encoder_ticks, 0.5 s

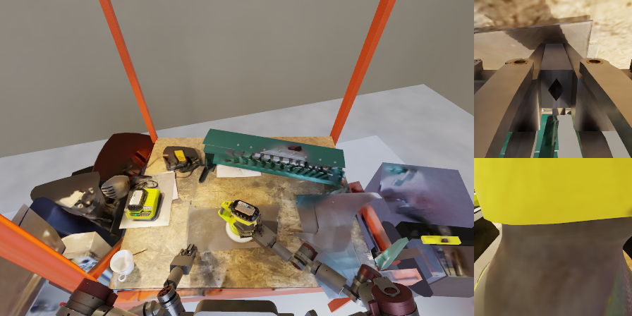R joints 130 -74 -141 -59 33 -13 10, 517 -4 106, 67 75 0, 75 -67 -1, 82. L joints 88 92 -36 -106 42 83 117, 390 243 20, 75 -5 -66, 7 100 0, 0. Camera -82 -9 1206, 68 2 -74, 2 -100 -1
3531,1206,444,1372,2428,1904,2161,82,3052,3098,1638,841,2527,2990,3377,0

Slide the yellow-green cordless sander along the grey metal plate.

3384,1320,502,1188,2440,1911,2117,83,3019,3121,1631,787,2508,3060,3438,0
